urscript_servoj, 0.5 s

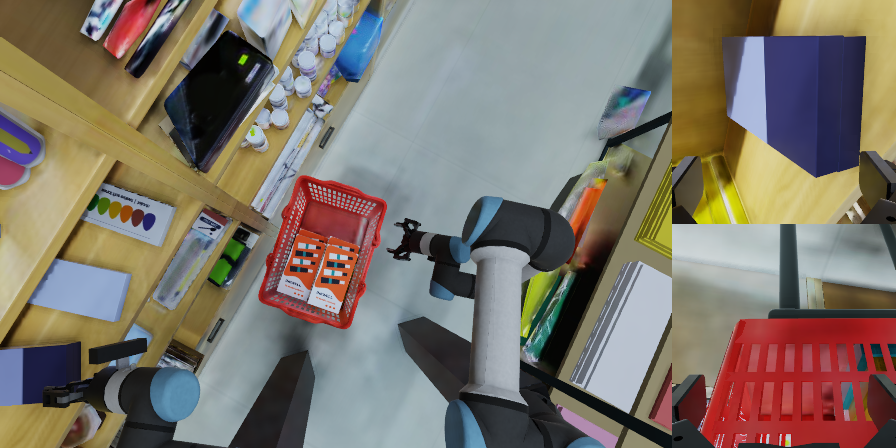R joints -209 18 91 -203 -51 96, 477 -235 -512, 35 53 -77, -83 55 0, 84. L joints -204 -93 150 -124 -32 -26, 350 529 112, 15 87 -48, -9 -47 -88, 81. Camera 431 -7 889, 10 -3 -99, -27 -96 0
servoj([-3.6472, 0.3186, 1.5915, -3.5459, -0.8850, 1.6792]) # right
rq_move(3) # right
servoj([-3.5524, -1.6171, 2.6162, -2.1641, -0.5498, -0.4602]) # left
rq_move(12) # left

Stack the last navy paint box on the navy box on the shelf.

rq_move(2) # right
servoj([-3.5701, -1.6462, 2.6150, -2.1112, -0.5591, -0.4888]) # left
